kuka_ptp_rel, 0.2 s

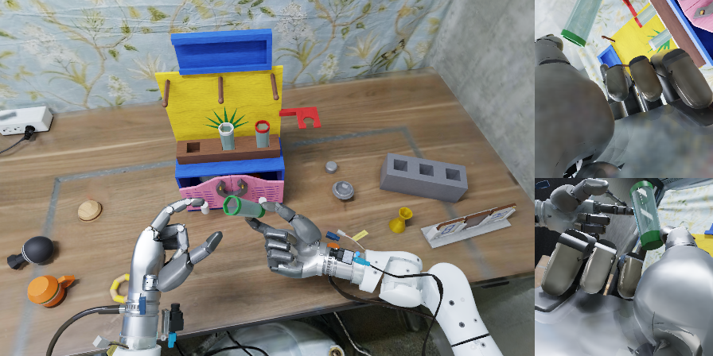R joints -74 -17 3 -111 102 -58 1, 419 -21 246, 31 57 76, -3 -79 61, 24, tips -52 -143 235, -51 -178 235, -22 -139 139, -2 -145 133, 13 -153 127. L joints 90 26 12 -122 2 -26 16, 391 67 286, 29 -95 9, 96 29 1, 57, tips -58 138 219, -59 207 220, -21 150 135, -3 156 125, 14 163 110. Camera 108 26 793, 57 -12 -82, -20 -98 0

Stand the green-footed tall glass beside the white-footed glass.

R: PTP_REL {A1 -0.71, A2 1.24, A3 -0.66, A4 -0.20, A5 0.29, A6 0.64, A7 -0.19}
R: GRIP(0.0)
L: PTP_REL {A1 -0.42, A2 -0.26, A3 0.42, A4 0.53, A5 0.26, A6 -0.17, A7 0.12}
L: GRIP(59.1)
